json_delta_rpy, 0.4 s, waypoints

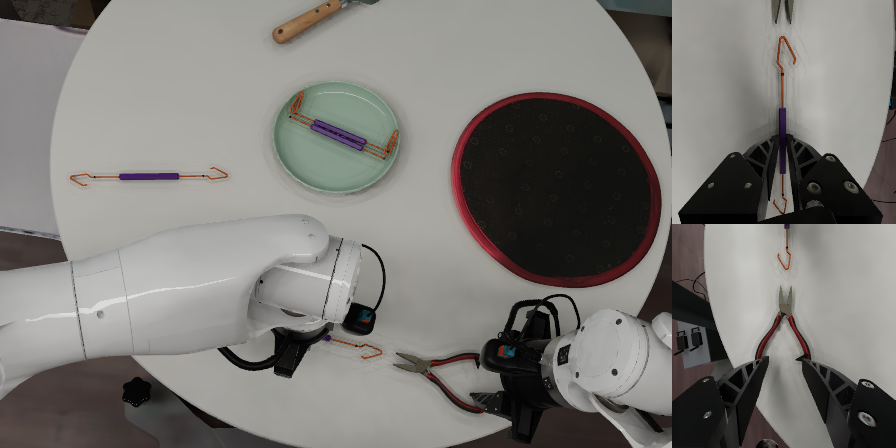R 267 -221 31, 9 32 -94, 96 -27 0, 44. L 333 4 25, 0 0 -100, -96 27 0, 7. Camera 148 0 865, 36 -5 -93, -2 -100 5

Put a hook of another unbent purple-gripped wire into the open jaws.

{"right": {"position": {"x": -0.2, "y": 0.1, "z": -0.1}, "rotation": {"roll": 0.0, "pitch": -0.1, "yaw": 0.0}, "grip": 0.40}, "left": {"position": {"x": -2.4, "y": -6.9, "z": -7.8}, "rotation": {"roll": 0.0, "pitch": -0.1, "yaw": 0.1}, "grip": 0.00}}
